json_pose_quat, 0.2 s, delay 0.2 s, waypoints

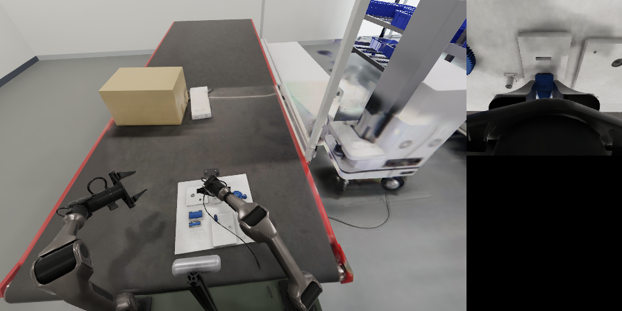R 490 -1 34, 40 2 -92, -7 100 -1, 20. L 432 310 228, 73 -60 -34, -66 -47 -58, 85. Camera -122 -68 925, 69 -4 -72, -8 -100 -2
{"right": {"position": [0.490, -0.001, 0.034], "rotation": [0.205, -0.034, 0.978, 0.002], "gripper": 0.020}, "left": {"position": [0.432, 0.310, 0.228], "rotation": [0.006, 0.636, -0.513, 0.576], "gripper": 0.085}}

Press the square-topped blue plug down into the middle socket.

{"right": {"position": [0.490, -0.002, 0.033], "rotation": [0.204, -0.034, 0.978, 0.001], "gripper": 0.035}, "left": {"position": [0.433, 0.310, 0.227], "rotation": [0.012, 0.635, -0.514, 0.577], "gripper": 0.086}}
